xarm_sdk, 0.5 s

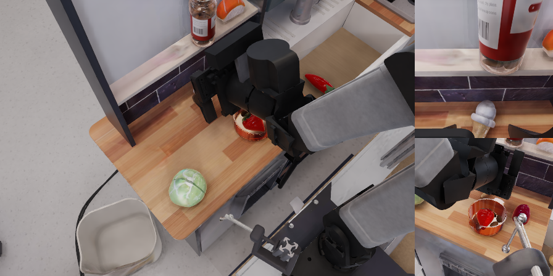R 354 -35 146, 91 1 -42, 1 -100 0, 74. Camera 79 217 679, 34 -30 -89, -65 -76 1
arm.set_servo_cartesian([354.2, -35.4, 145.8, -179.8, -65.4, 0.3])
arm.set_gripper_position(850)

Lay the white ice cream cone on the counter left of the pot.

arm.set_servo_cartesian([384.7, -36.7, 120.2, -179.8, -65.4, -0.2])
arm.set_gripper_position(396)
